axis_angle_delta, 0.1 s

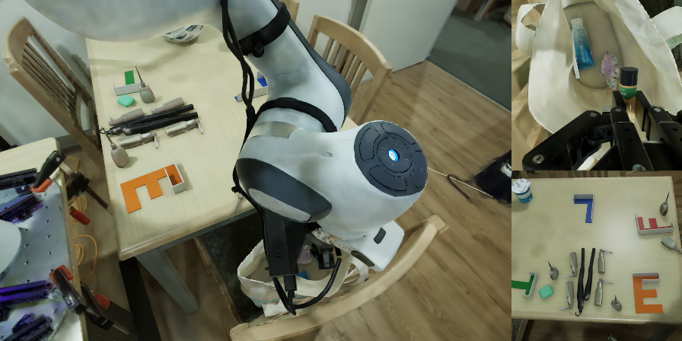R 562 -279 82, 10 22 -97, 39 89 24, 16. Camera 353 -426 584, 31 54 -78, 87 -50 0

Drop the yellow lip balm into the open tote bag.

position: 1.7 -0.5 -0.8; rotation: 1.00 -0.01 0.08 0.7; gripper: 4.7
